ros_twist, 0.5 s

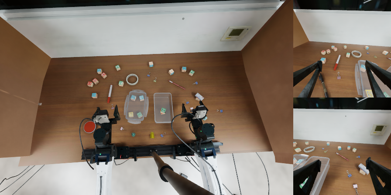R 243 -230 191, 99 9 -10, 9 -100 1, 96. L 242 253 186, 99 5 -11, 6 -100 6, 96. Camera 15 41 918, 36 -2 -93, -5 -100 0

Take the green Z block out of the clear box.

right_twist: {linear: {x: 0.001, y: 0.020, z: -0.008}, angular: {x: 0.04, y: 0.13, z: -0.01}}
right_gripper: {position: 0.056}
left_twist: {linear: {x: 0.097, y: -0.026, z: -0.030}, angular: {x: 0.10, y: 0.39, z: -0.03}}
left_gripper: {position: 0.026}
